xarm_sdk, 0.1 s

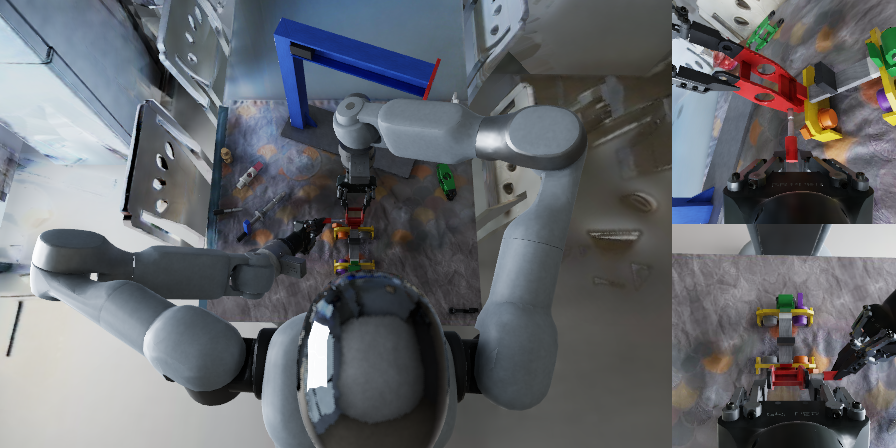R 382 -6 158, -26 0 -97, -1 100 0, 46. L 372 78 75, 62 -50 -60, -70 -1 -71, 15. Camera -8 28 1217, 31 1 -95, 2 -100 -1
right.set_servo_cartesian([381.6, -6.0, 158.5, -179.9, -15.0, -179.3])
right.set_gripper_position(383)
left.set_servo_cartesian([371.6, 77.7, 74.7, -130.4, -21.0, -111.8])
left.set_gripper_position(121)

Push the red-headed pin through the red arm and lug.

right.set_servo_cartesian([381.8, -5.9, 158.5, -179.9, -15.1, -179.3])
right.set_gripper_position(0)
left.set_servo_cartesian([372.5, 74.4, 75.7, -130.2, -21.0, -111.8])
left.set_gripper_position(0)
